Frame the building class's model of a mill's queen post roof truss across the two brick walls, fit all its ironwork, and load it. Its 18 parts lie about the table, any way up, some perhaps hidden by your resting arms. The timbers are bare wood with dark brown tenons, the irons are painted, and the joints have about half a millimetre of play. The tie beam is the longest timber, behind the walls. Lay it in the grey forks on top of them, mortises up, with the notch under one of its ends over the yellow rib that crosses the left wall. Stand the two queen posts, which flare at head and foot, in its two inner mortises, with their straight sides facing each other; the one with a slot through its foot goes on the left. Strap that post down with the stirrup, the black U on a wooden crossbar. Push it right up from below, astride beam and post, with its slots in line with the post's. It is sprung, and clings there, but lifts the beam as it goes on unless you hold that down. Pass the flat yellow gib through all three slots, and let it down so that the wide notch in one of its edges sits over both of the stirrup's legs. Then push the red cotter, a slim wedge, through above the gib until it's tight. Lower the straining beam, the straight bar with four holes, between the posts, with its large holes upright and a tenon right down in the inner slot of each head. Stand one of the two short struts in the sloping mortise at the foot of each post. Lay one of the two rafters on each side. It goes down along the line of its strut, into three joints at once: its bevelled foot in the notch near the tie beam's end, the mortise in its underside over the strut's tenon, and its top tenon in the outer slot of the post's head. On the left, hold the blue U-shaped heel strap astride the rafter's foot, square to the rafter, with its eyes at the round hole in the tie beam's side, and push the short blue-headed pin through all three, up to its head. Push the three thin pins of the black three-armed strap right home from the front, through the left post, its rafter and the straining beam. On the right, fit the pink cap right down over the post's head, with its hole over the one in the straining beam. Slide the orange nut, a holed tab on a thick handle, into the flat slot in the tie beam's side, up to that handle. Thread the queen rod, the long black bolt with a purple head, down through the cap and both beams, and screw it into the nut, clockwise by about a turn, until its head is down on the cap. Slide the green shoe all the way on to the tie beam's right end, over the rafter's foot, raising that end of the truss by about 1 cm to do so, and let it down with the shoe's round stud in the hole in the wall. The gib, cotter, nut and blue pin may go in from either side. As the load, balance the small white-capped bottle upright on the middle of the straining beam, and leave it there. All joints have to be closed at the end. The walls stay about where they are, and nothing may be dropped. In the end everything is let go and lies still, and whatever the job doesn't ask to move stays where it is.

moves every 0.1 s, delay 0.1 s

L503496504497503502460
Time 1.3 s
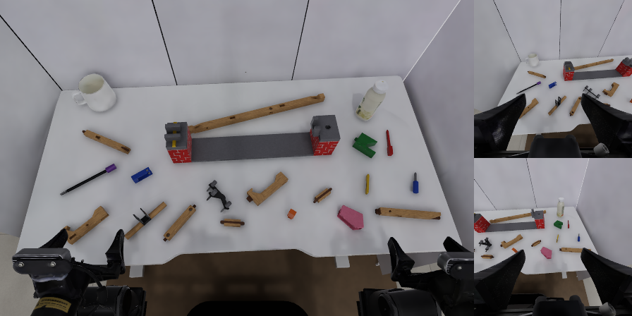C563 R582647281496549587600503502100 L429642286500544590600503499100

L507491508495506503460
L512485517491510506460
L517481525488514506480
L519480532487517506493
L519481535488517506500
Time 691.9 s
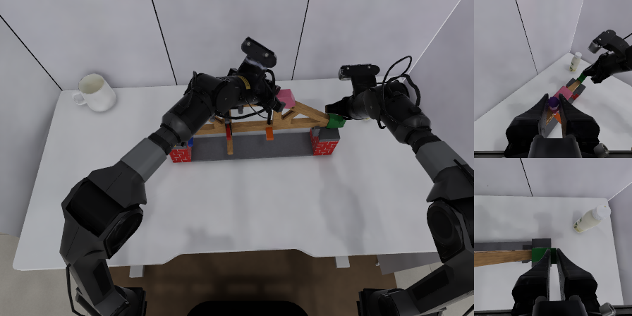C563 R566664368500586551600497505010 L520639368558559556571496430017

R489502499
R492501500499500502491
R495501501
R496501500
R496501500
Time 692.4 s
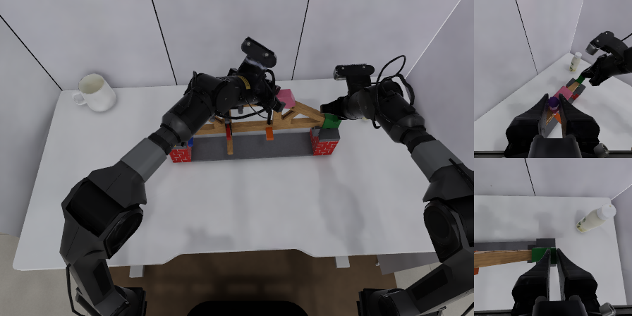C563 R563664368499586551600498505010 L520639368558559556571496430017

R496501500
R497501500
R497501500
R497501500
R497501500
R498501500
R498501500
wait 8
R500502500 L501502499500500501490
R501503500 L502504499500501502490
R502505500500500501491 L503506499
R502506501 L503507499500501503490
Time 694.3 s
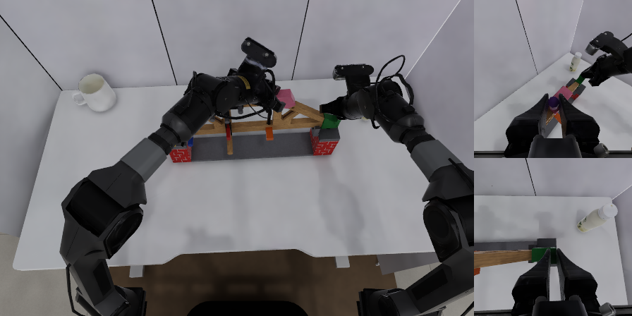C563 R563664368499586551600499505010 L520639368558559556571496430017

R502506501499500502491 L503508499499500504490
R503506501 L503509499499500504490
R503506500 L503509499499500504490
R503505500 L503510499499501504490
R503505499 L502509499499501503490
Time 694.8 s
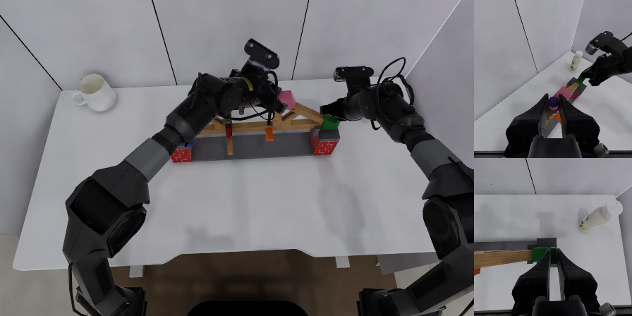C563 R563667368497587550600501505010 L521640368557560556572498430017

R503505498499500500491 L502508498499501503490
R503503499 L501507498499501503490
R503502499 L501506498
R503502498 L501506498
R503502498 L501507498
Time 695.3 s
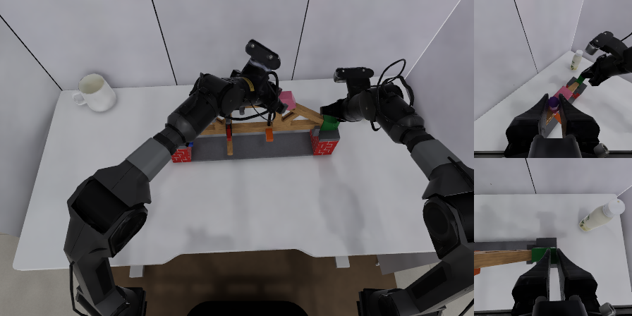C563 R563667368496587550600501505010 L522641368556561556572498430017

R503502499 L501506498
R502502499 L501506498
R502502499 L501506498
R502502499 L500505498
R502502499 L500505499
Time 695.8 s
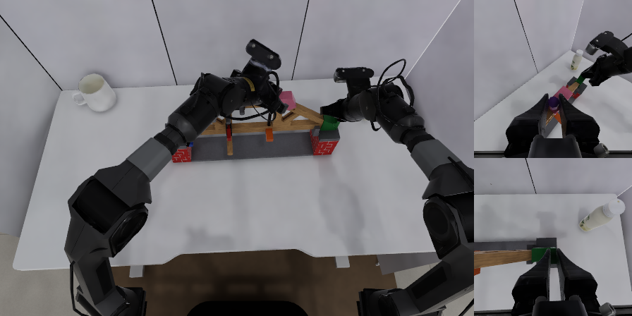C563 R563667368496587550600501505010 L522641368556561556572498430017

R502502499 L500505499
R501502499 L500504499
R501502498 L500504499
R501502499 L500504499
R501502499 L500504499
R500501499 L500504499
R501501499 L500503499
L500503499
L500503499
L500503499
L500503499
L500503499
L500502499
L500502499
L500502499
L500502499
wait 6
R499499500500500500514 L500501501499500500514
R499498501501500500512 L499501502499500499512
R499498501501500500508 L499501502499500499509
R498492504503500500500 L497501503498497498500
R498482502504500501500 L493497499497496497500
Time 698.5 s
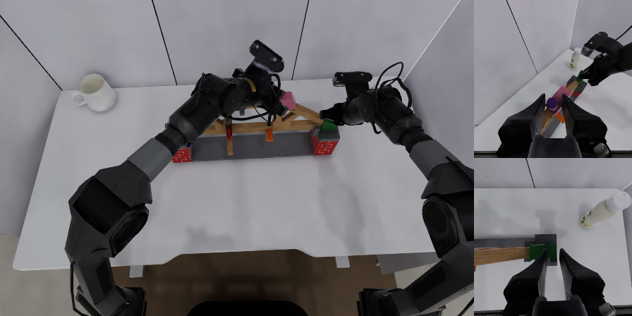C563 R564670367497588547600501506021 L522641367556561555568503427029

R498476498504500501500 L488492494496496496500
R498471495504500501500 L485488491496495496500
R498468494504500501500 L483486490496495496500
R510469497507501499500 L473487490495493497500
R521471502510503498500 L463488489494492498500
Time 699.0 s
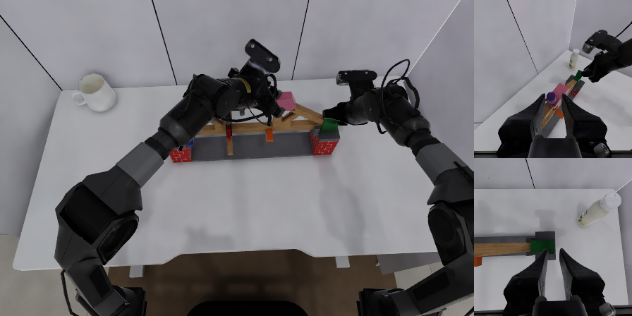C563 R564666364497588547600501505021 L520637364557561556568504427029

R525474504511504497500 L460490490494491498500
R532486511512504496540 L456493492493489498531
R535495517514503495540 L454496491493488498531
R535500520514503495540 L455499491493488498517
R535503522515502495527 L454501490493487498500
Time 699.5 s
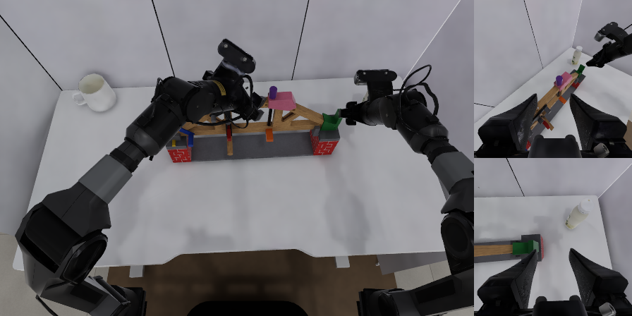C563 R576664365503584555600496500063 L506631358553563557572502431058

R535505523516502495514 L452501489493487499500
R532507523515501495500 L454502489493487499500
R529508523516500497500 L454504487494487499500
R526508524517499498500 L454506485494486498500
R523507523517499499500 L457507486494486498500
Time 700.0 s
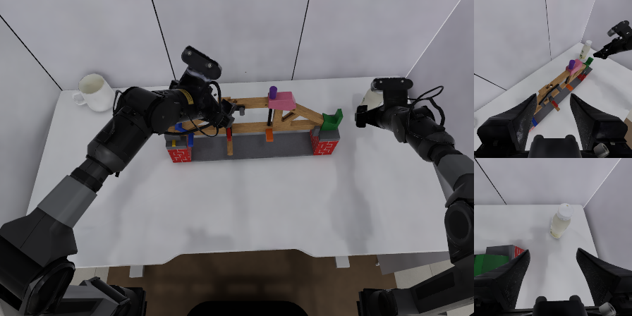C563 R590671371510574566599491496083 L489630352545566560579502438059

R518508524517498502500 L457507484493486498500
R513508524517496504500 L457509482493486498500
R509507522516495505500 L459509482493486498500
R505507523515495505500 L459511480494486498500
R502508525513495505500 L459512479494486498500
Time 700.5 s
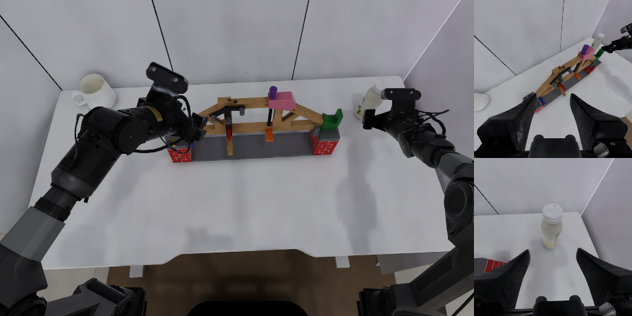C563 R598680377506562578600496496083 L474632344537569562585501448059

R500507525512495504500 L461513479494486498500
R498502524510496503500 L462514478494486498500
R497496524509497502500 L462516476494485498500
R497492523508497501500 L465516476494485498500
R498489518506498500500 L466517475493485498500
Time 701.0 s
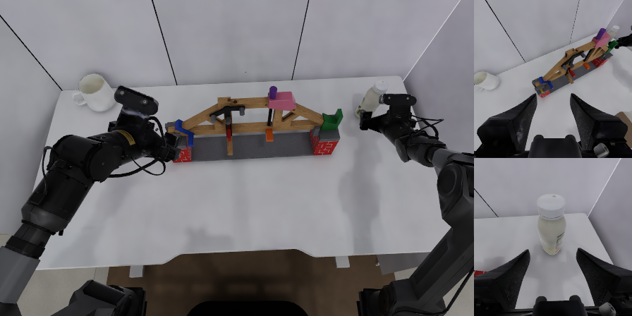C563 R599688383500556583600501499083 L460636335529572563591501458059

R498487513506498500500 L466518473494485498500
R498486510505499500500 L467519474494485498500
R498486509505499500500 L472518477494486498500
R498486509505499500500 L477516481495487497500
R498486509505499500500 L480514484496488497500
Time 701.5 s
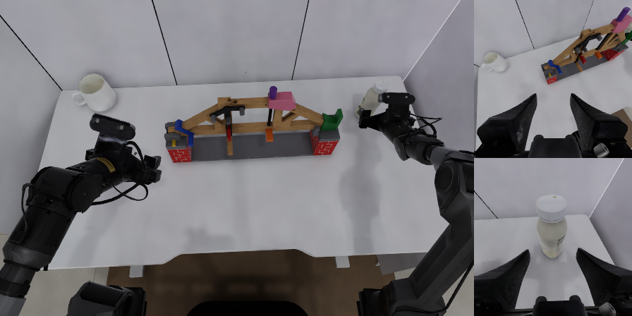C563 R599688385500556583600501500083 L449642325520575563595501468059

R497488507504499500500 L483512486496489497500
R498492505503499500500 L486510489496490497500
R499495503 L488509491496491497500
R499497501 L489508492497491497500
R499498500 L489508493497491497500
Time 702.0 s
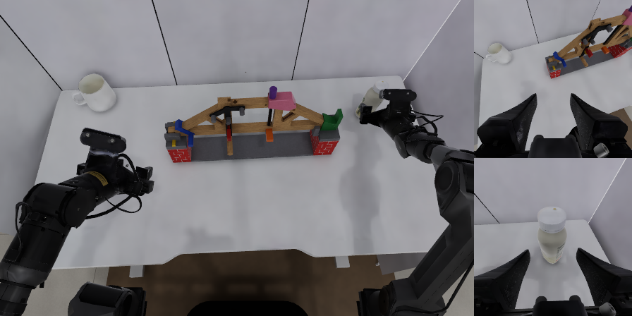C563 R599685387499552585600501500083 L444645320516576563596501473059

L490508493497491497500
L490508493496491497500
L491508494497491497500
L492506495497492496500
L493505497497493496500
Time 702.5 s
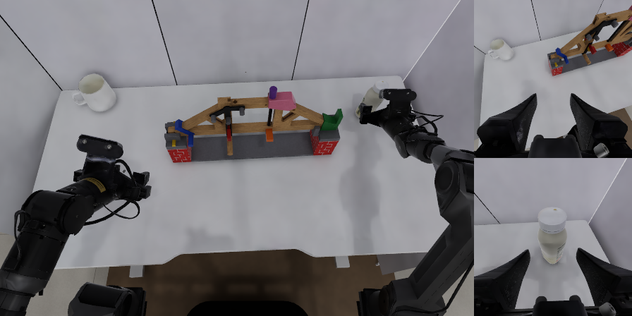C563 R598685387499552585600501501083 L442647318514577563597502476059

L494503499498493497500
L497504498497494496500
L497504498497494496500
L496504498497494496500
L498503499498495496500
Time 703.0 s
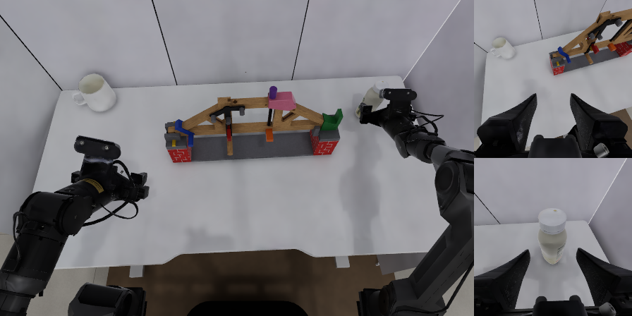C563 R598685387499552585600501501083 L441647318513577563597502478059

L499502499499496497500
hold
hold
hold
hold
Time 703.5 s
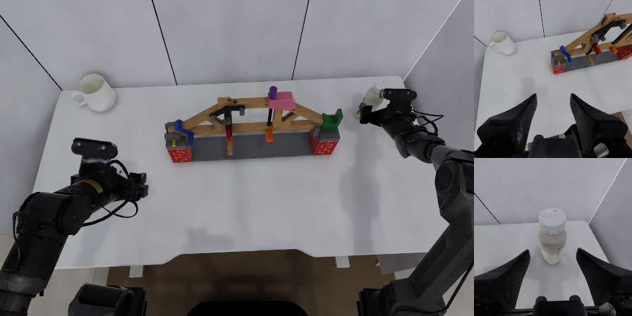C563 R598685387499552585600501501083 L440648318513577562598498482059

hold
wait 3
R499505508499500500486
R499507514499500500486
R499509516499500501493
R498512514
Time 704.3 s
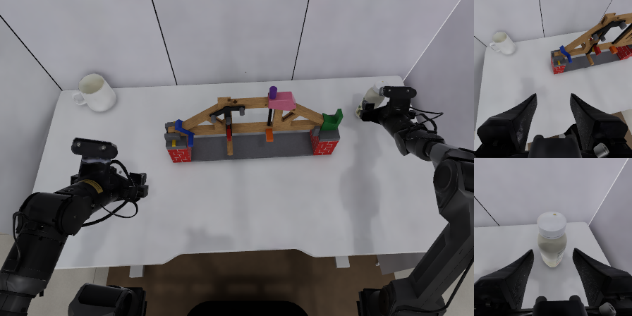C563 R599685390499551586600501501070 L440648318513577562598498482059

R499512512
R499510509
R499509508
R499509508
R499509509
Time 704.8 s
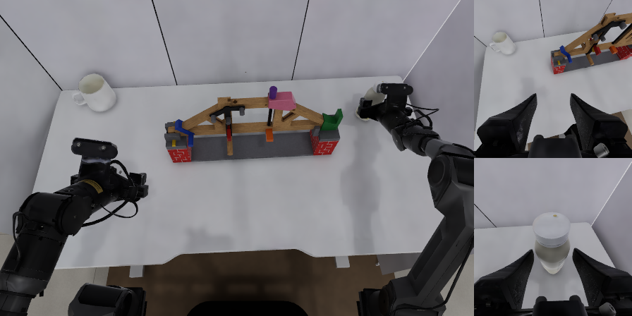C563 R599687394499552586600502501069 L440648318513577562598498482059

R499508507
R499508506
R499508506
R499507504
R499506503
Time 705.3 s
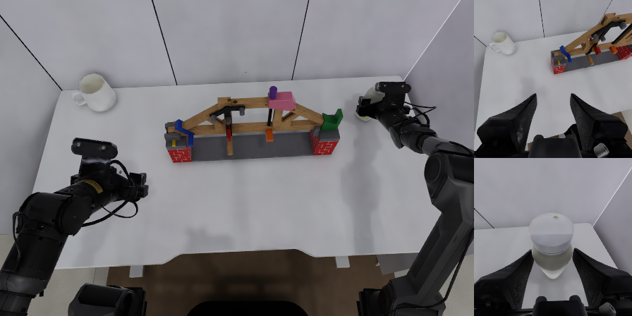C563 R599689396499552586600502501069 L440648318513577562598498482059

R499505502
R499505501
R499505501
R499505501
R499504501
R499502501
hold
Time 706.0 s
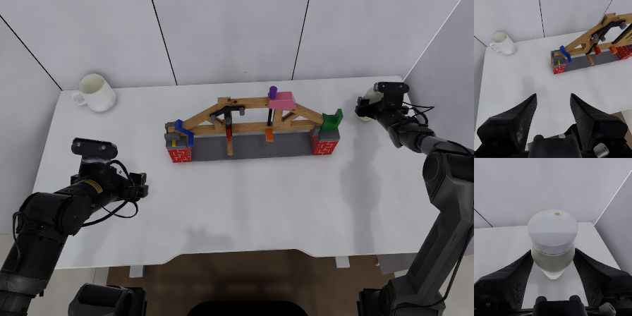C563 R598690397498553585600502501069 L440648318513577562598498482059

hold
hold
R500500500500500500460
R500500500500500500460
R500500500500500500460
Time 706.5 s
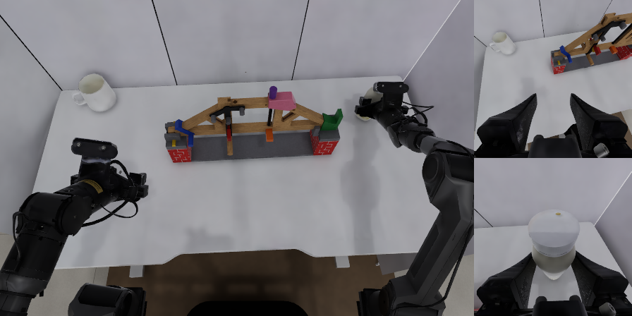C563 R598690397498553585600502501057 L440648318513577562598498482059

R500500500500500500460
R500500500500500500460
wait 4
R501494500
R503488500501500499490
R492472502
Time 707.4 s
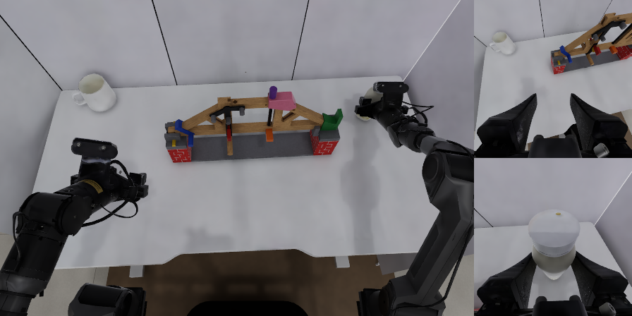C563 R598690397498553585600502501056 L440648318513577562598498482059

R482455505502499500490
R468442510504499501490
R459431516508499502490
R453428516510499502490
R452431513510500503490
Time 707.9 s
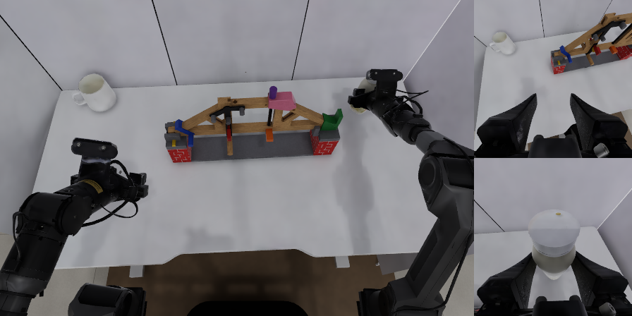C563 R589680399499556583600502500056 L440648318513577562598498482059

R451435508509500504490
R451438505508501505490
R450439501508501507490
R449439499508501507490
R448440495508500507490
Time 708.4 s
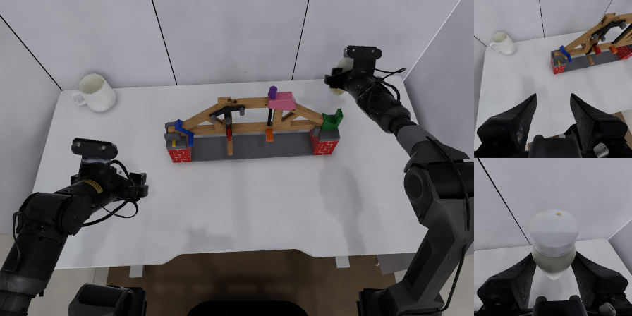C563 R568662402498552586600506499056 L440648318513577562598498482059

R448441491507499507490
R453445489507498507490
R459450488506498507490
R464454488505499507490
R466456486505499507490
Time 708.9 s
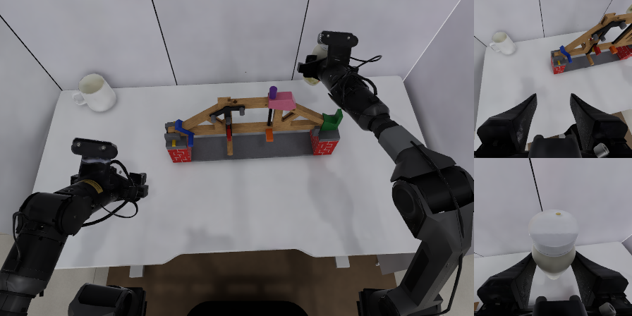C563 R548649399494549587599512501056 L440648318513577562598498482059

R466456484505499507490
R466456484505498507490
R466455482504498507490
R466455480504498507490
R468457480504498507490
